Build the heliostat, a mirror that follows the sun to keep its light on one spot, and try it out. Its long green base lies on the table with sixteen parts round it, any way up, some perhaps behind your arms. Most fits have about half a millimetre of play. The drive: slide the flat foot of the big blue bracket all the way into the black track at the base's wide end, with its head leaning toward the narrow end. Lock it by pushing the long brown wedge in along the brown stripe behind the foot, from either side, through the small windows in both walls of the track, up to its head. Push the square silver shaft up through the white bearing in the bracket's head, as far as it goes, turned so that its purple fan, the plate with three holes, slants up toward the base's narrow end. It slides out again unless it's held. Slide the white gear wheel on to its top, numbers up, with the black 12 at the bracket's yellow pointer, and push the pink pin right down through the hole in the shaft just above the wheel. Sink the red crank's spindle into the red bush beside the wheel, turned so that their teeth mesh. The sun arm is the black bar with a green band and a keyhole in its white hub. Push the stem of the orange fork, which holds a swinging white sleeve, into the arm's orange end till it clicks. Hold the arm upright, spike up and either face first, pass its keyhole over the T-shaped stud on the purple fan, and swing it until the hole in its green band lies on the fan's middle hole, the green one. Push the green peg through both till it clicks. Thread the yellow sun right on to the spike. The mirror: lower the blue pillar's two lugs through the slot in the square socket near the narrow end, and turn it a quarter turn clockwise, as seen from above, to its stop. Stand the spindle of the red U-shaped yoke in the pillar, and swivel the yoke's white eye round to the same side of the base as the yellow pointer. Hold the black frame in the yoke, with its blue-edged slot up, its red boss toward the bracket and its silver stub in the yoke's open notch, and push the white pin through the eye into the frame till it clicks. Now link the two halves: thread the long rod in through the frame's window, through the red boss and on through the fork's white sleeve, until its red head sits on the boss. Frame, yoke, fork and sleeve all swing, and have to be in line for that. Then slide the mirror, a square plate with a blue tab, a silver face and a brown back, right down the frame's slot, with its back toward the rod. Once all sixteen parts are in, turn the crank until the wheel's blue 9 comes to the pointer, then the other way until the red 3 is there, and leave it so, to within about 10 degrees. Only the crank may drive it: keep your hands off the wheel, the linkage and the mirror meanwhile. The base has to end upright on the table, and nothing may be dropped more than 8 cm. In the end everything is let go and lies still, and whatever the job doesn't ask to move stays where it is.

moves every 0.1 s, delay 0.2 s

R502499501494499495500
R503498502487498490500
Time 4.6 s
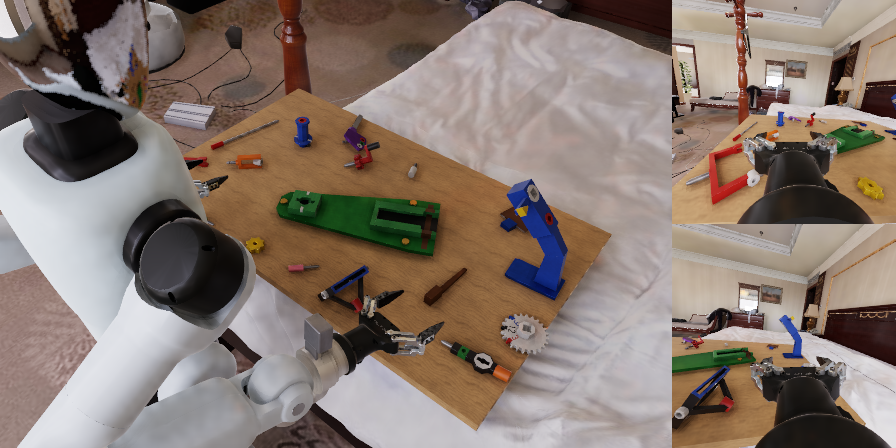C544 R541694401581510558559485421101e410667303 L431700506571514569571491430101e319665389

R504498502485498489500e527497475
R504498502485498488500e534495469
R501498505485496488500
R502500503486497489500
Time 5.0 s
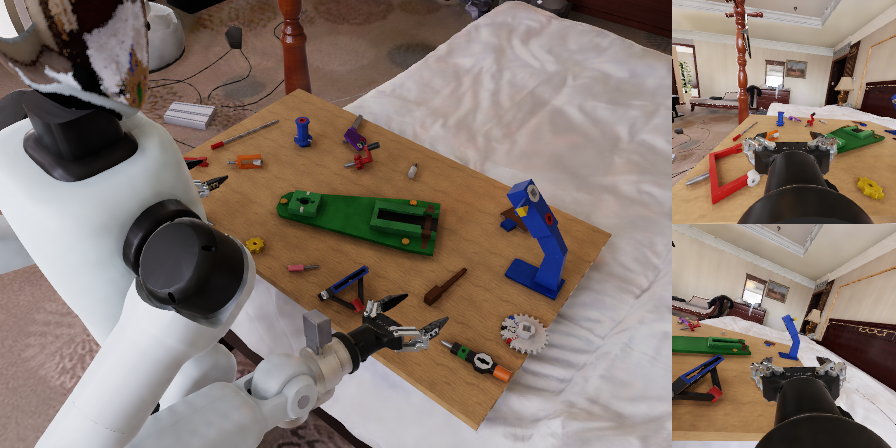C544 R543693402581509558556459428101e416667297 L431700506571514569571491430101e319665389

R504499502486498488500e531494478
R504499502486497487500e537493475
R501500504486495487500
R503501502486497488500
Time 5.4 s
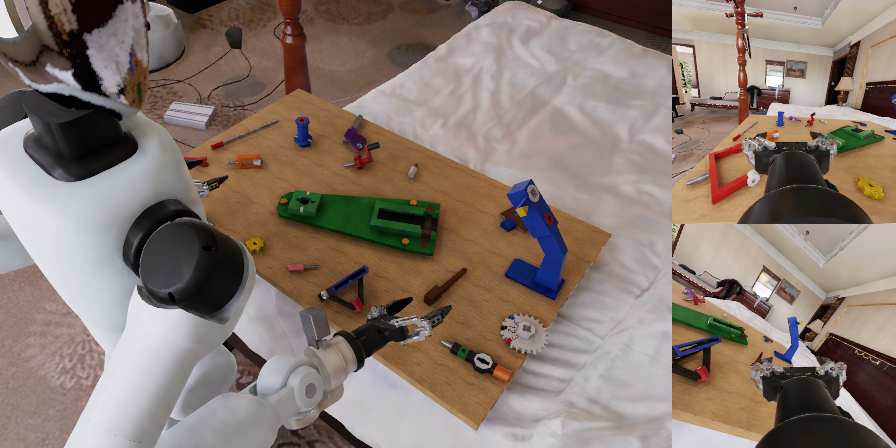C544 R544691403580506560549436441101e426666290 L431700506571514569571491430101e319665389

R504500501487497487500
R504498502488496486500e520496490
R504500501487496486500e521495490
R504499502487496486500
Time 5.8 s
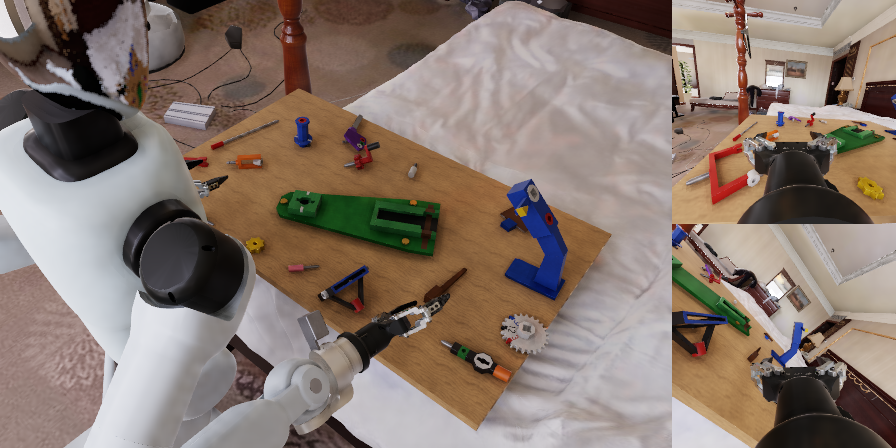C544 R545691404577503563537417458101e434664286 L431700506571514569571491430101e319665389

R505499501487496486500
R505499501488496486500
R505498501488496486500
R505499501488495486500
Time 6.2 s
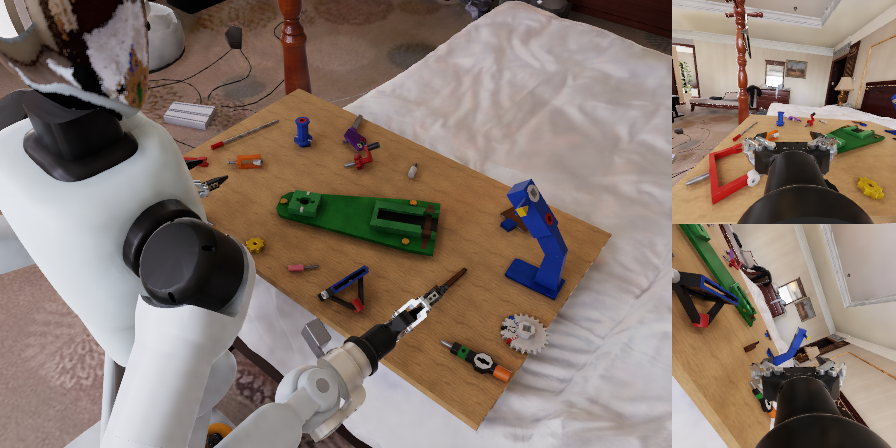C544 R547690405574500568521405477101e442662282 L431700506571514569571491430101e319665389

R505498501488494486500
R504500501488495486500
R504499501489495485500
R505499501489494486500
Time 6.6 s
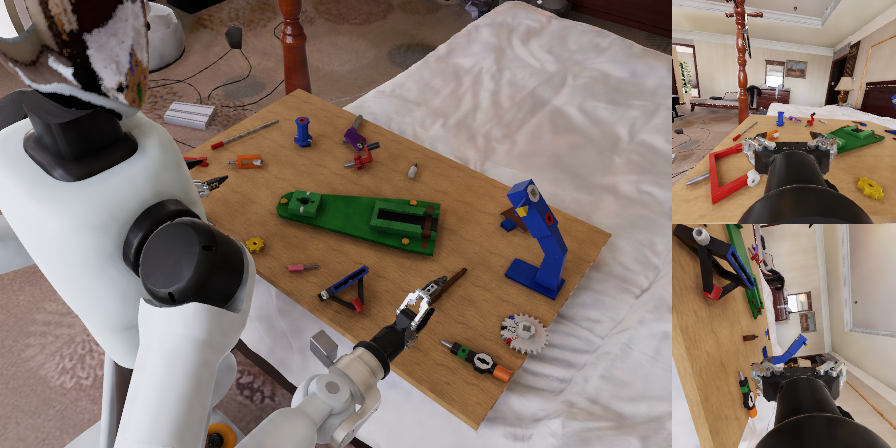C544 R548689406568497574501400495101e449660279 L431700506571514569571491430101e319665389

R505500501489494486500
R504499501489494485500
R505500500489493485500
R505499500489493486500
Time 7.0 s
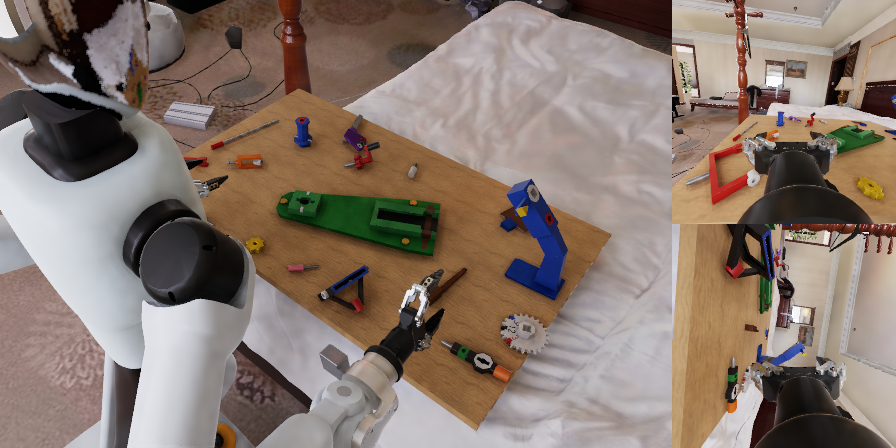C544 R549688407560496580480403510101e457656277 L431700506571514569571491430101e319665389

R505499501489493486500
R504499502489493485500
R505499501489493485500
R505499500490492486500
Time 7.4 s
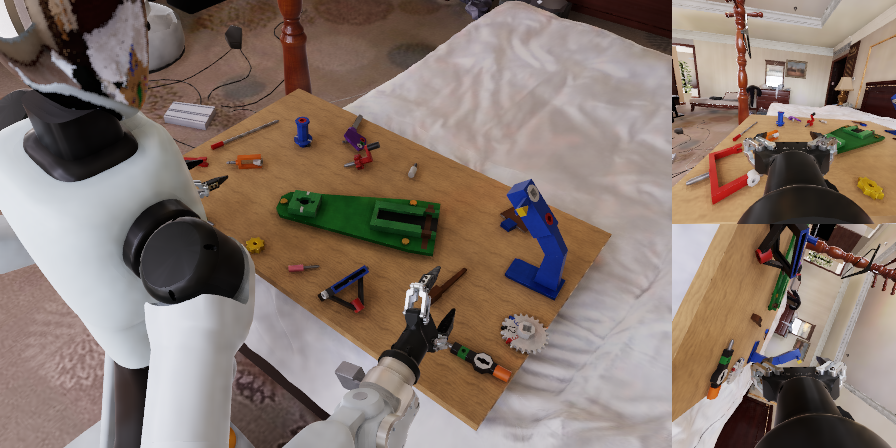C544 R551688408550497587458412522101e464652275 L431700506571514569571491430101e319665389

R505499501490492486500
R505500501489492486500
R504498501489492486500
R504498501490492486500
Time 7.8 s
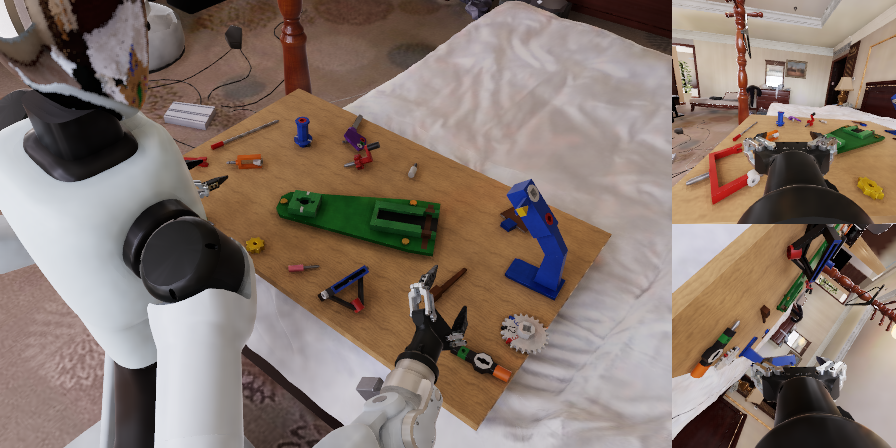C544 R552687409539502592438427528101e472647274 L431700506571514569571491430101e319665389

R504499501490492486500
R505500501489492486500
R504499501489491486500
R504498502490491486500
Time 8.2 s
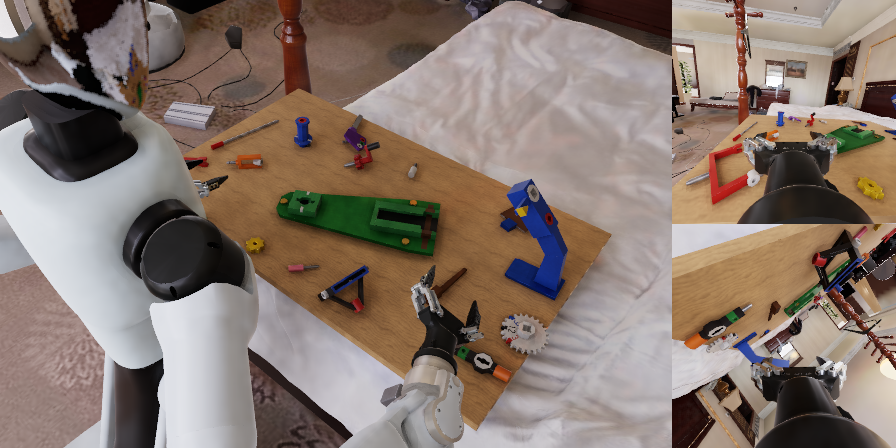C544 R554687410529509595421446529101e479641274 L431700506571514569571491430101e319665389

R505498501490491486500
R505498501490491486500
R505498501489492486500
R505498502489492487500
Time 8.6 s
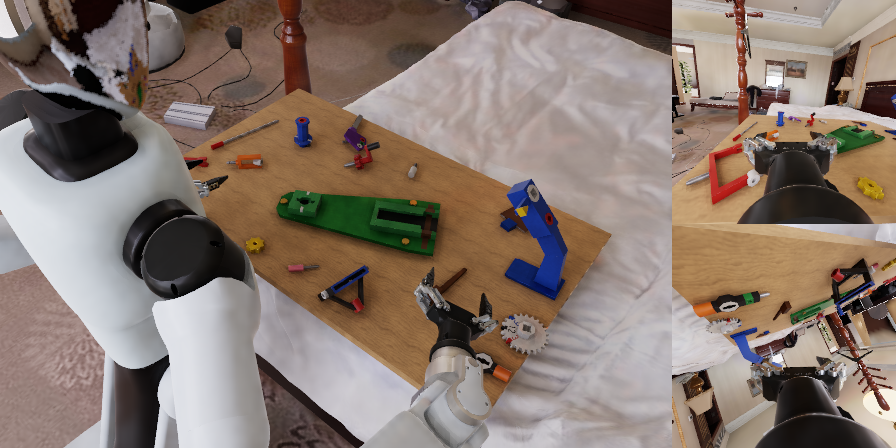C544 R555686410519518596408468524101e485637274 L431700506571514569571491430101e319665389

R504497502490491487500
R504498502490491486500
R505499501489491486500
R505497502489491487500
